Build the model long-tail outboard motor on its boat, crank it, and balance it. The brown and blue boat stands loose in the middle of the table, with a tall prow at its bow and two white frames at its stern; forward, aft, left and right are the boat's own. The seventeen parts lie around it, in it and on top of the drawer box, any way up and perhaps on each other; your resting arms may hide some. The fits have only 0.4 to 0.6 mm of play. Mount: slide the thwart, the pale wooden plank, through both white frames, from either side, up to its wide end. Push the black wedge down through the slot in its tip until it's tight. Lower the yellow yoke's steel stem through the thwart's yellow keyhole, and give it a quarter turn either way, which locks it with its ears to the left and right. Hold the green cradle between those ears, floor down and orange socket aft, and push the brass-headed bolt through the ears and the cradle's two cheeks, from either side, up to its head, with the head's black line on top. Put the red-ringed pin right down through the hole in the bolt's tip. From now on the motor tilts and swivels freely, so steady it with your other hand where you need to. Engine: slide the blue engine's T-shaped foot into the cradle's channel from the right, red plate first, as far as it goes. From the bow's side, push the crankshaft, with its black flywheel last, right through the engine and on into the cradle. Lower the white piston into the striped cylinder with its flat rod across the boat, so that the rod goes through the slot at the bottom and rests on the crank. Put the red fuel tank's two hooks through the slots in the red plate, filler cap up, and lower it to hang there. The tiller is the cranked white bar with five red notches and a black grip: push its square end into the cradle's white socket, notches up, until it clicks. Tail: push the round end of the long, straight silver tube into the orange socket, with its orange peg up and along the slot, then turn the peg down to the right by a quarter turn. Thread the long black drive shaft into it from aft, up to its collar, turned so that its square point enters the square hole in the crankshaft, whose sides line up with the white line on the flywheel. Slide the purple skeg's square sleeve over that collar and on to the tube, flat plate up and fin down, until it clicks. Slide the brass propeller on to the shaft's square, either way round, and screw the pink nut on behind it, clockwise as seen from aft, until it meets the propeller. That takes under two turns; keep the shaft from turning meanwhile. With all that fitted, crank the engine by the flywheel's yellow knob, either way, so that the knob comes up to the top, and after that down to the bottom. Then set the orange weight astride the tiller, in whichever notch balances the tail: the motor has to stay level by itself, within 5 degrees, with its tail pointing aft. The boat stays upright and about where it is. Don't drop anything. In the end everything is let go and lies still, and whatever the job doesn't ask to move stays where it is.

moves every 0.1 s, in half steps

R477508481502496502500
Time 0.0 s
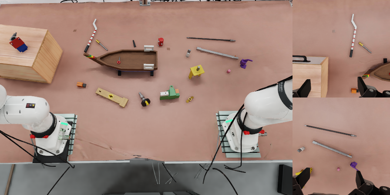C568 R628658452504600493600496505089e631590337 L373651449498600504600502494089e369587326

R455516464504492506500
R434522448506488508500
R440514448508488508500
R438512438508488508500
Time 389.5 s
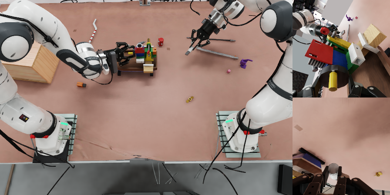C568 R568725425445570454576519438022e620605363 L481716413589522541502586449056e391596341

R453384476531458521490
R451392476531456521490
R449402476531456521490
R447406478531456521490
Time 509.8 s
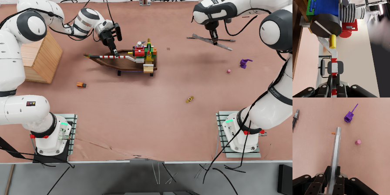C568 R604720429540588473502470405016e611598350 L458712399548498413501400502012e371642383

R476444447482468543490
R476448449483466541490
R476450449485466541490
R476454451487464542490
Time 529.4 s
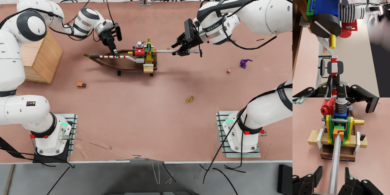C568 R536713411429570500499499600048e619589331 L458711399548498413501400502012e371642383

R502514502494500504500
R500510502496500504460
R500504504496500504460
R500500506498498504460
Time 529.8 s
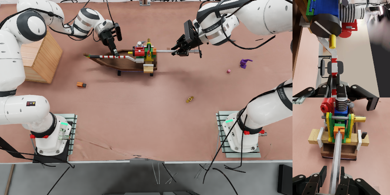C568 R536715410429570500500501600024e619589332 L458711399549498413501400502012e371642383

R500498506498498504469
R500498506498498504484
R500498506498498504483
R500498506498498504483
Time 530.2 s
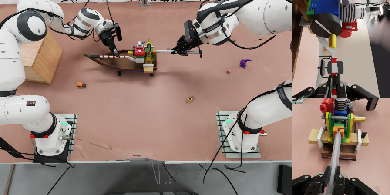C568 R537716410429570499500501600017e619589333 L458711399549498413501400502012e371642383

R498496506
R498496504
R498496504
R498494504
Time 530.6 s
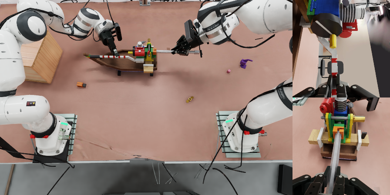C568 R537716410428569498499502600017e619589333 L458711399549498413501400502012e371642383

R498494504
R500496502
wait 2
R500496500498500498490
R500496498496500498490
R500496498492500498490
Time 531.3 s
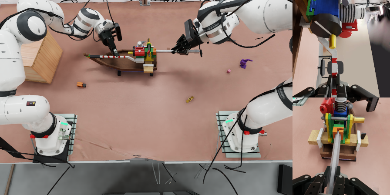C568 R536715411428569498499502600017e619589334 L458711399549498413501400502012e371642383

R500496498486500498490
R500498498482500497490
R498498498480500499490
R498500498476500499490
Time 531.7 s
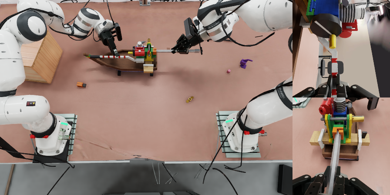C568 R537715411428569493499509600017e619590335 L458711399548498413501400502012e371642383

R498500498474500499490
R498500498470500499490
R498500496468500499490
R498502496466500501490
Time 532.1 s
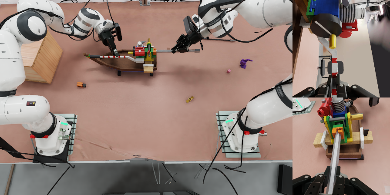C568 R537715411428568483499523597017e619591339 L458711399548498413501400502012e371642383

R498502496464500501490
R498502496464500499490
R498502496464500499490
R498500496464500499490
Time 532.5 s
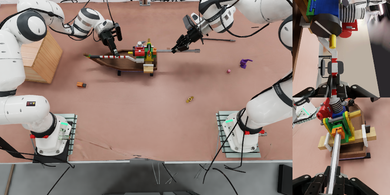C568 R537715411428564472499540592017e618594345 L458711399548498413501400502012e371642383

R498502496464500499490
R498502496464500499490
R498502496464498499490
R498502498464498499490
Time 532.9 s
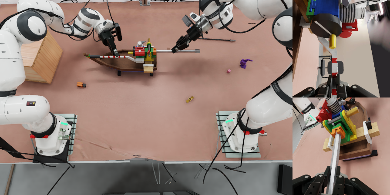C568 R537715410428558463499553585017e618597351 L458711399548498413501400502012e371642383

R498500498464498499490
R498500496462498499490
R498500496462498499490
R498500496464498499490
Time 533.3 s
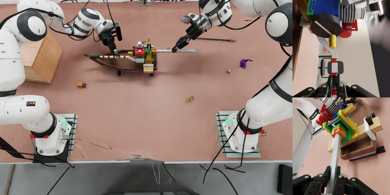C568 R537715410428550452499569573017e618602358 L458711399548498413501400502012e371642383

R498500496464498499490
R498500496464498499490
R498500496464498497490
R498500496464498499490
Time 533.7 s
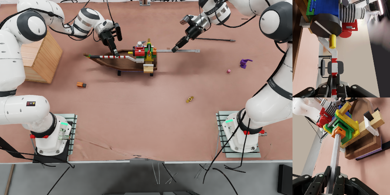C568 R537714410428541444499580560017e618607365 L458711399548498413501400502012e371642383

R498500496464498499490
R498502496462498499490
R498500496462498499490
R498500496462498499490
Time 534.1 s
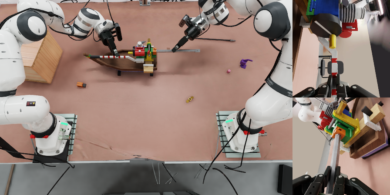C568 R537714410428531438499589545017e618613371 L458711399548498413501400502012e371642383

R498500496464498499490
R498500496464498499490
R498500494462498501490
R498502494462498501490
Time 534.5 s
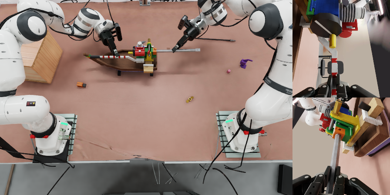C568 R537714411429522433500595532017e618618375 L458712399548498413501400502012e371642383

R498502494460500501490
R498502494462500501490
R498502492464500501490
R498502492468500501490
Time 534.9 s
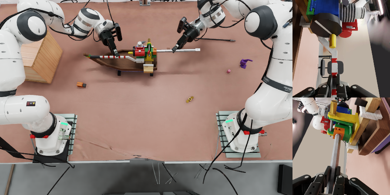C568 R537714411429510430500599515017e619626380 L458712399548498413501400502012e371642383

R498500492470500501490
R498500492474500501490
R498500492476500499490
R498500492478500499490
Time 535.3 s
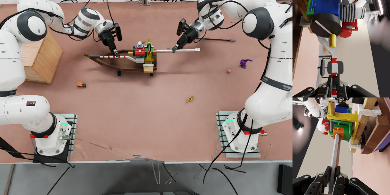C568 R537714411429503430499600505017e619630382 L458712399548498413501400502012e371642383

R498500492480500499490
R498500492482500499490
R498500492484500501490
R498500492486500502490
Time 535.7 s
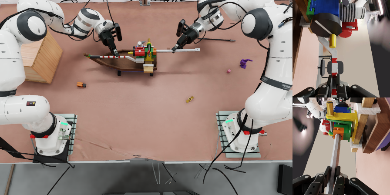C568 R537714411429500430500600500017e619632383 L458712399548498413501400502012e371642383

R498500492488500500490
R498500492490500500490
R498500492492500500490
R498500492492500500490
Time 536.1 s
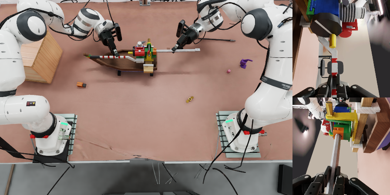C568 R537714411429498430500600497017e620633384 L458712399549498413501400502012e371642383

R498500492
R498500494
R498500494
R498500494
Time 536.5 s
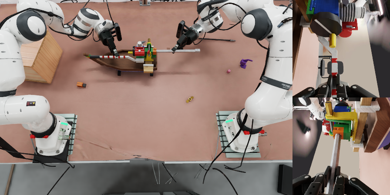C568 R537714410429496430499600495017e620633384 L458711399549498413501400502012e370642383

R498500496
R498500496
R498500496
R498500496
R498500496
R498500496
R498500496
R498500496
R498500496502500500518
R498500496502500500518
R498500496502500500518
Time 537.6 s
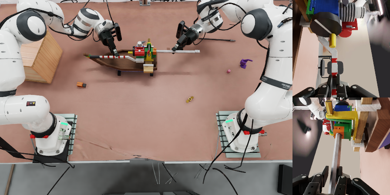C568 R537714409429495429499600494030e620633384 L458711399549498413501400503012e370642383

R500502500502500500511
R500506504
R500506506
R500506506
R500506506
R500506506
